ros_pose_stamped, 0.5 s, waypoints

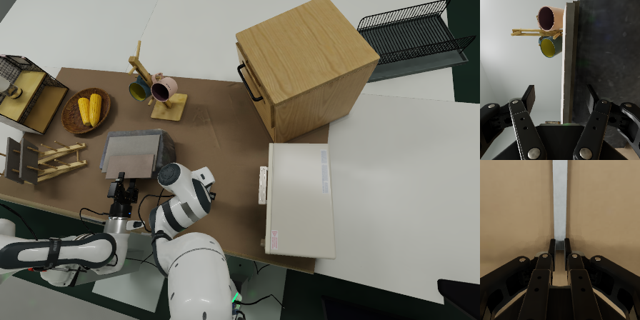R 366 -272 14, 0 0 -100, -4 -100 0, 14. L 376 22 135, 98 19 0, 0 -1 -100, 68. Camera 255 -583 921, 30 20 -93, 20 -97 -15
right_pose: {position: {x: 0.3664, y: -0.2719, z: 0.0141}, orientation: {x: 1.000, y: -0.021, z: -0.001, w: 0.002}}
right_gripper: {position: 0.0136}
left_pose: {position: {x: 0.3757, y: 0.0220, z: 0.1349}, orientation: {x: -0.548, y: 0.447, z: -0.455, w: 0.541}}
left_gripper: {position: 0.0683}

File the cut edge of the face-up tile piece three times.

right_pose: {position: {x: 0.3661, y: -0.2720, z: 0.0485}, orientation: {x: 1.000, y: -0.021, z: -0.001, w: 0.002}}
right_gripper: {position: 0.0000}
left_pose: {position: {x: 0.3367, y: 0.0146, z: 0.1445}, orientation: {x: -0.614, y: 0.439, z: -0.453, w: 0.474}}
left_gripper: {position: 0.0704}
